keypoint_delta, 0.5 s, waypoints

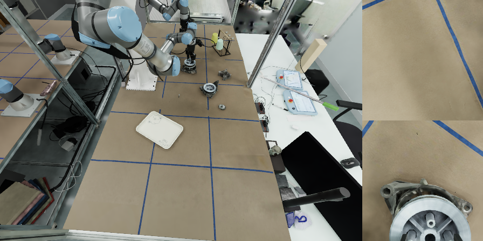R 92 893 1316, 0 100 -1, 51 -1 -86, 63. L 32 833 1650, 0 100 0, -45 0 -89, 87. Camera 1004, 1 82 57, 100 -1 0

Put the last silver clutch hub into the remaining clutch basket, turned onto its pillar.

R501505501521499467480500537 L500500500498500496502500504
